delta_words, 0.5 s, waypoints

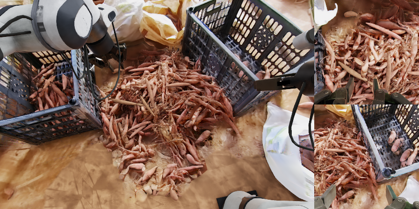R 302 411 254, -11 87 47, 98 2 18, 88. L -170 527 408, 15 99 5, 96 -16 24, 37. Camera 801, -3 91 42, 100 3 0

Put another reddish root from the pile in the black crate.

L right 114 down 126 near 46 tipaway 1 cw 3 tipright 3 close 1
